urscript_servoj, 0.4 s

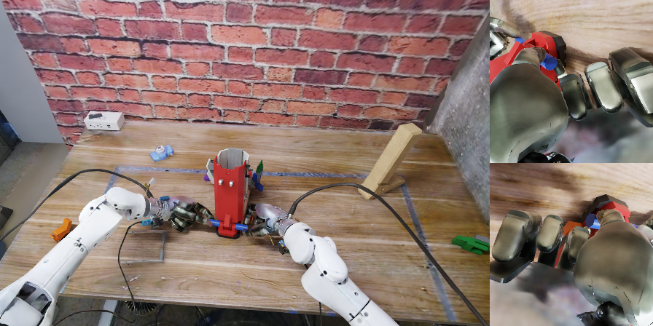R joints -43 -32 -41 -109 -25 -35 21, 540 7 47, 2 64 -76, -99 14 9, 22, tips 1 -144 244, 2 -173 245, 12 -136 156, 36 -137 150, 50 -146 133. L joints 30 39 35 -73 -16 19 -45, 548 111 41, -40 -86 -32, 65 -3 -76, 15, tips -38 158 225, -38 185 224, -16 150 130, 6 152 125, 21 163 111. Camera 35 -25 880, 68 4 -74, 7 -100 0
servoj([-0.7557, -0.5600, -0.7097, -1.9090, -0.4413, -0.6167, 0.3733]) # right
rq_move(196) # right
set_thumb([0.001, -0.144, 0.244]) # right
set_index([0.002, -0.173, 0.245]) # right
set_middle([0.012, -0.136, 0.156]) # right
set_ring([0.036, -0.137, 0.150]) # right
set_little([0.050, -0.146, 0.133]) # right
servoj([0.5173, 0.6884, 0.6109, -1.2663, -0.2872, 0.3288, -0.7938]) # left
rq_move(216) # left
set_thumb([-0.038, 0.158, 0.225]) # left
set_index([-0.038, 0.185, 0.224]) # left
set_middle([-0.016, 0.150, 0.130]) # left
set_ring([0.006, 0.152, 0.125]) # left
set_little([0.021, 0.163, 0.111]) # left

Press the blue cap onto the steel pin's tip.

servoj([-0.7566, -0.6040, -0.6653, -1.9497, -0.4211, -0.6102, 0.4152]) # right
rq_move(255) # right
set_thumb([0.005, -0.152, 0.240]) # right
set_index([0.004, -0.165, 0.241]) # right
rq_move(255) # left
set_thumb([-0.038, 0.158, 0.226]) # left
